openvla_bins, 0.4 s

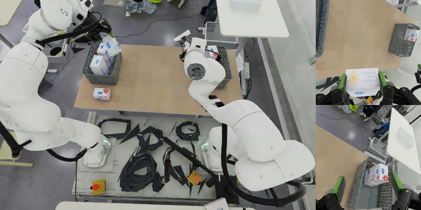R 189 -323 918, 12 -57 81, 80 -43 -42, 82. L -269 -360 903, 49 27 83, 85 -38 -37, 55. Camera 1069, 0 -42 -91

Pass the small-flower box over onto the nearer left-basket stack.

199 109 188 85 99 175 255 72 128 192 71 104 196 49
